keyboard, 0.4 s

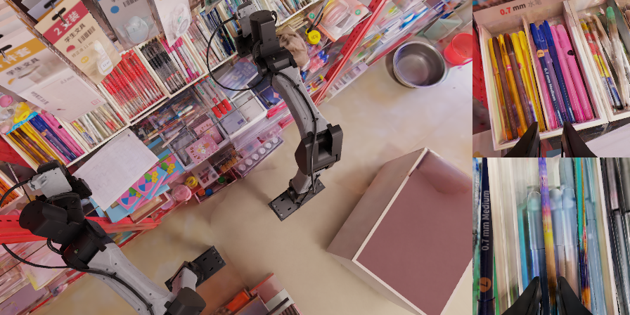R 18 756 575, -36 50 79, 88 -9 46, 13. L -450 702 123, -49 36 80, 87 19 45, 18. Camera 802, 0 98 22, 100 0 0

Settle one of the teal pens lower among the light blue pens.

R> a4 r17 s56 i4 q9 j3 L> x1
